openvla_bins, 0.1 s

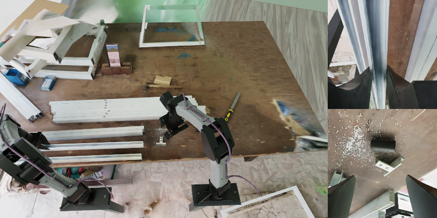R 18 117 990, -5 52 86, 56 72 -41, 72. L -579 187 906, -1 51 86, -4 -86 51, 19. Camera 978, 1 -53 -85

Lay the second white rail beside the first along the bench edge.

128 128 128 128 128 128 212 128 128 128 128 128 128 0
